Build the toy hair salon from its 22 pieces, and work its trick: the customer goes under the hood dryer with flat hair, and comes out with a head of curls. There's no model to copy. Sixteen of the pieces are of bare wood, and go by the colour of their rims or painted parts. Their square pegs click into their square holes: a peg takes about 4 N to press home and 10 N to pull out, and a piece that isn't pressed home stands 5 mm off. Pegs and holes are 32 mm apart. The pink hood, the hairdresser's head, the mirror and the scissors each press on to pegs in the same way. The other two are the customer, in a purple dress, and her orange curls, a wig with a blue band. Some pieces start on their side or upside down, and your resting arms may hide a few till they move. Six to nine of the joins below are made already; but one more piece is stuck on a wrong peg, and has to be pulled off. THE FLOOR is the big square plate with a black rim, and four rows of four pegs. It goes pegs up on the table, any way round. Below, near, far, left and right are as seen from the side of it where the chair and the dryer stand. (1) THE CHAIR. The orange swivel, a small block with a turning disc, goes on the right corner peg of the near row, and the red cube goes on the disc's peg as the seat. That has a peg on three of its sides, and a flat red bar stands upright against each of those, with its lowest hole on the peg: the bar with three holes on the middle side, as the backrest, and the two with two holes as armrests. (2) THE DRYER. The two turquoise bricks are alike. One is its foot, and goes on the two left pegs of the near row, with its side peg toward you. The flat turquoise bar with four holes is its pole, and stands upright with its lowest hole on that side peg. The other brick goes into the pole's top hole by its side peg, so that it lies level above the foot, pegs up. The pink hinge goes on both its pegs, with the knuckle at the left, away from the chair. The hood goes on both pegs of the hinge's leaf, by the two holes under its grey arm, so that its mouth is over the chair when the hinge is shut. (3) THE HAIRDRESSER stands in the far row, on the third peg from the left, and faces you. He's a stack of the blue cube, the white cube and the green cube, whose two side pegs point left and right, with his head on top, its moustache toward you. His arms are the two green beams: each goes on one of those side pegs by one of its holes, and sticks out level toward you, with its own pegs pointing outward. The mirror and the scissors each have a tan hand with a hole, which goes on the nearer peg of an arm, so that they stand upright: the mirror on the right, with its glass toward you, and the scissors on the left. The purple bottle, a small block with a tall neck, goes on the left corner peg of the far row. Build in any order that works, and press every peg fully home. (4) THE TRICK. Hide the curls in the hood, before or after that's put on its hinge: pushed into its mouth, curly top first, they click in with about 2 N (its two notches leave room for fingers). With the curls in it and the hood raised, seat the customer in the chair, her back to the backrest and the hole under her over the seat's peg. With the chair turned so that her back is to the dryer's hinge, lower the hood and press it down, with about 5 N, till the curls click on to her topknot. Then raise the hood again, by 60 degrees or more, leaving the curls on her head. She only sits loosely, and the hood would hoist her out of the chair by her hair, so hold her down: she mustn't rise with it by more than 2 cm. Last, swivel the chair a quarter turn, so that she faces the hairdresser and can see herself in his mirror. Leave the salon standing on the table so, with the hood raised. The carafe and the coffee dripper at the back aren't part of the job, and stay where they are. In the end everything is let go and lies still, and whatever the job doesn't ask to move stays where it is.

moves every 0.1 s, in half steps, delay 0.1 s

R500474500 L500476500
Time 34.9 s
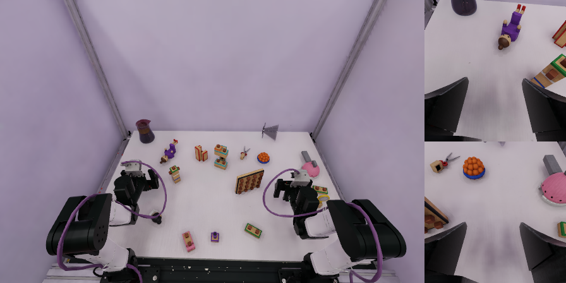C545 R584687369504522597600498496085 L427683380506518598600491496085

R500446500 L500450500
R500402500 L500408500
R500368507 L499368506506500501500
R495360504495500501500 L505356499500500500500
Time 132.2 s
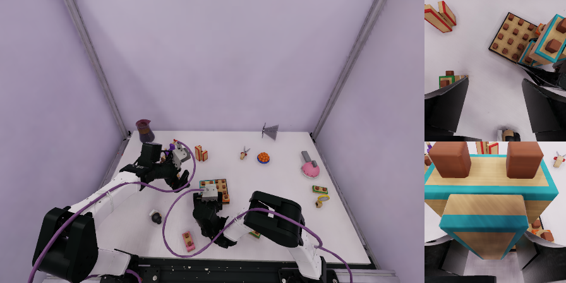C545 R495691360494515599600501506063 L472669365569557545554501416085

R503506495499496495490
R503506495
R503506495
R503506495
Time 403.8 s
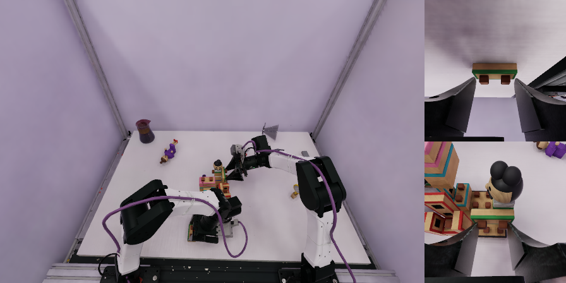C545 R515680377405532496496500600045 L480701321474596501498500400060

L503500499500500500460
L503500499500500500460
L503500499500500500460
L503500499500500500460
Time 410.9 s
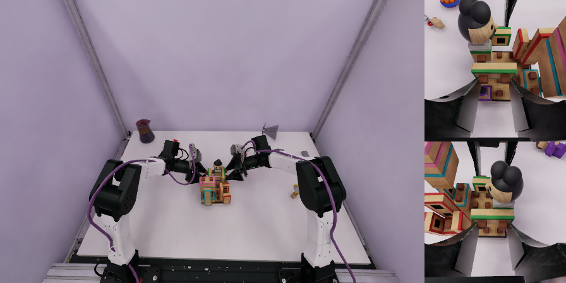C545 R515680377405532496496500600045 L495682375596529502502498400044

L498492508505494503490
L498492508504494505490
L498492508504496505490
L497494505504496505490
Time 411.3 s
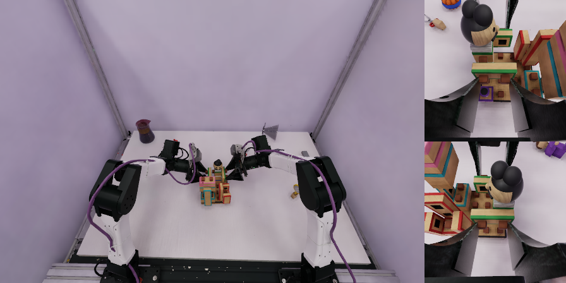C545 R515680377405532496496500600045 L496681376596528502503498400044

L497494505504496505490
L497496505504496505490
L498496503504496505490
L497496505504496505490
L497496505504496505490
L498496503504496505490
L497496505504496505490
L497496505504496505490
L495496504504496505490
L497496505504496505490
L498496503504496505490
L498496503504496505490
L498496503504496505490
L497496505504496505490
L497496505504496505490
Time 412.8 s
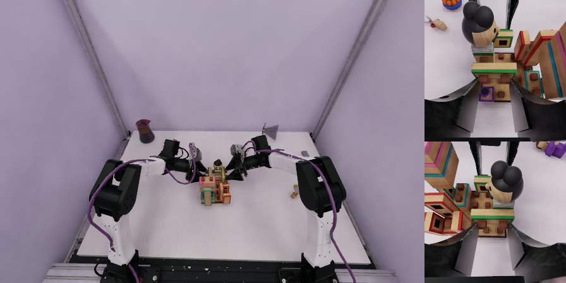C545 R515680377405532496496500600045 L496681376596528502503498400044

L496496502504496505490
L496494502502496504490
L496494502
L502494501503496502490
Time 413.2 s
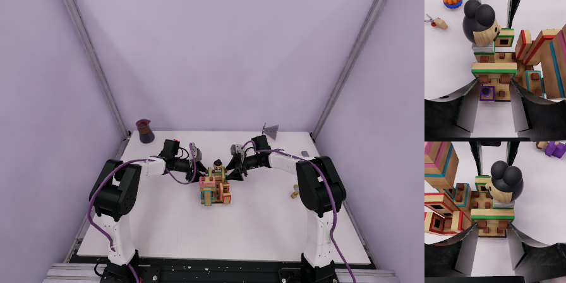C545 R515680377405532496496500600045 L496681376596529503504498400044

L504496500504494500490
L506496501504494500490
L505496499504496500490
L504496500
L505496499
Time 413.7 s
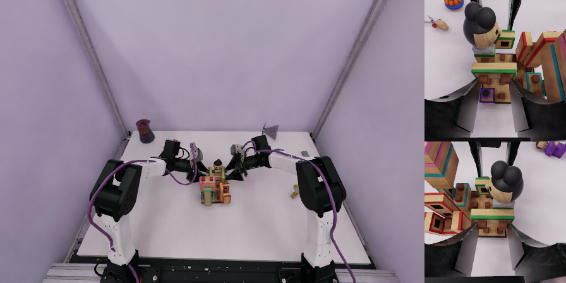C545 R515680377405532497496500600045 L496681376596528504504499400044

L508496498
L509494496504498500490
L508496498
L506494497503500499490
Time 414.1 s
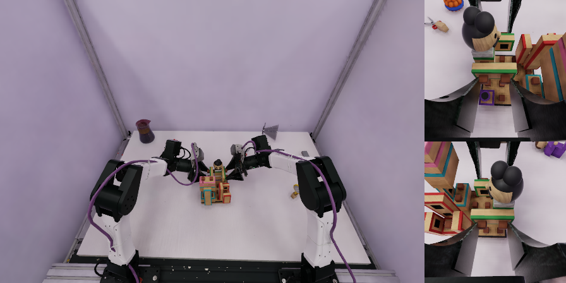C545 R515680377405533497497500600045 L498681376596528504504499400044

L505494496
L505494496
L504494498
L505494496
L505494496
L505494496
L504494498
L504494498
L502494497
L504494498
L505494496
L502494497
L502494497
L504494498
L505494496
L502494497
L502494497
L504494498
L502494497
L502494497
L504494498
L504494498
L504494498
L504494498
L502494497
R496498495499498502490 L512492495504504498490
R492496493 L519488495505506496490
R492496493 L519488495505506496490
R489494491500496504490 L523486492506508494490
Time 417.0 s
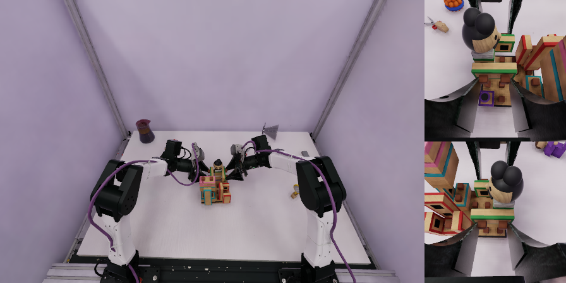C545 R515680377405533497497500600045 L498681376596529504505499400045

R489492491501494505490 L527484490506510494490
R487492490501494505490 L529482489508512493490
R485490489500494507490 L533478487508512491490
R482488487500492507490 L537476484508514491490
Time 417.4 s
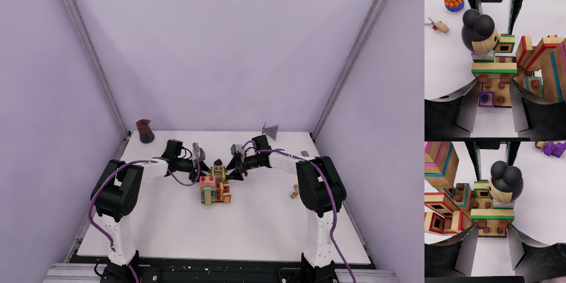C545 R516680377405533497497500600045 L499681377596529505505500400045

R482488487502492508490 L535474483508516491490
R482488487502492508490 L532476484508516491490
R482488487502492508490 L531476483506516490490
R482488487502492508490 L531476483506516490490
R482488487502492508490 L531476483506516490490
R482488487502492508490 L531474483506516490490
R482488487502492508490 L531476483506516490490
R482488487502492508490 L531476483506516490490
R482488487502492508490 L531476483506516490490
R496494495501498503490 L514502492501506498490
R510502503498502499490 L497528501493496508490
R508502502500502500514 L494534503492494509490
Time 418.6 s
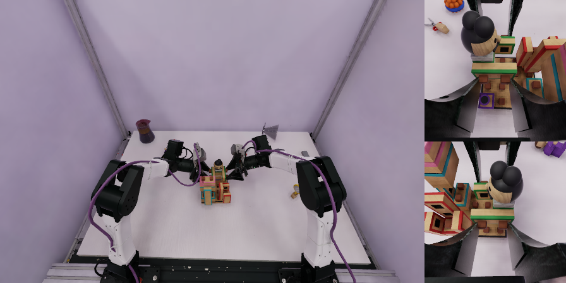C545 R516680377405532497497500600045 L500681377595529505505500400044

R506502501500502500513 L491540504491492511490
R503502499500500500512 L491538504491494511490
L491538504491494511490
R515494495497502501500 L492538502491494511490
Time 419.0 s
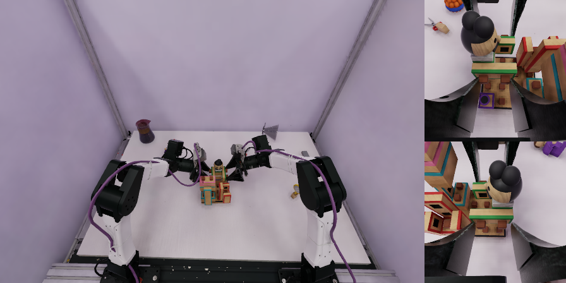C545 R516680378406533498497499600056 L500681377595529505505500400044

R526486494497506501500 L492538502491494511490
R551472492497514501500 L492538502491494511490
R571456488499520502500 L492538502491494511490
R595446483497532501500 L492538502490494510490
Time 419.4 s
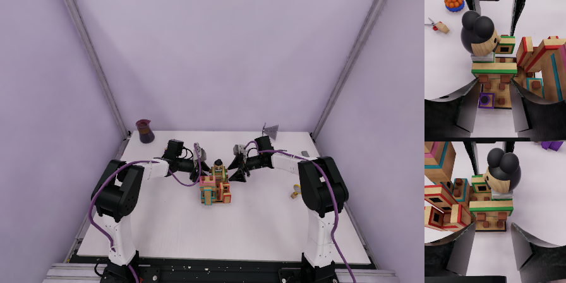C545 R520681378406534501501501600056 L500681377595529505505500400044

R610446480494542499500 L492538502490494510490
R623464467496552500500 L492536502492494509490
R627482455498558499500 L492536502492494509490
R628492449504560498500 L492536502492494509490
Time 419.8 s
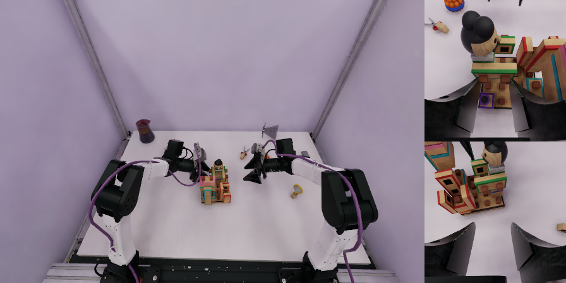C545 R538675373409535521524503597056 L500681377595530505505500400044

R625488454511560497500 L492536502492494509490
R627484460516560496500 L492536502492494509490
R628488458516560496500 L492536502491494508490
R628490454515558495500 L493536500491494508490
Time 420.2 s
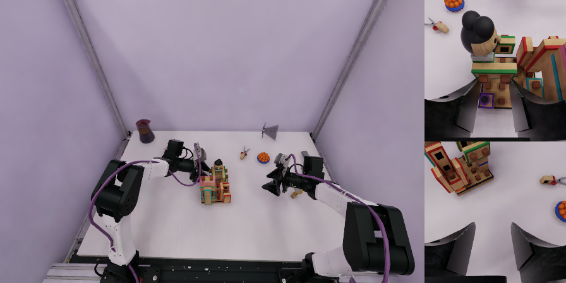C545 R559675363422536550553498585056 L500681377595530505505500400045

R627494451513558494500 L492534502491494508490
R622502452510554494500 L492534502492494509490
R616512451506550494500 L492536502491494508490
R601534457498542499500 L492536502491494508490
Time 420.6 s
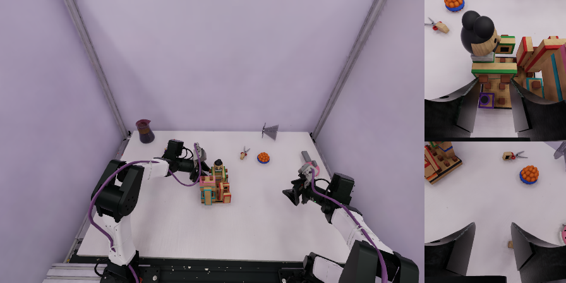C545 R581673356444534576577489562056 L500681377595530505505500400045

R590550460495534501500 L493536500491494508490
R566570469489520507500 L492534502491494508490
R547578479489510512500 L492536502491494508490
R528574491490500513500 L492534502492494509490
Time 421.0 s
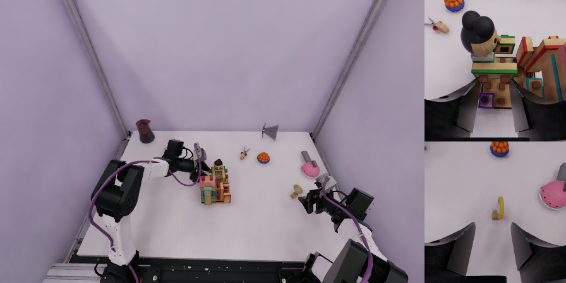C545 R597681350463537585590491543056 L500681377595530505505500400045

R520566498496496511500 L492534502491494508490
R510548510501494505500 L493534500491494508490
R500536521505494503500 L492534502491494508490
R490520526509494501500 L492534502492494509490
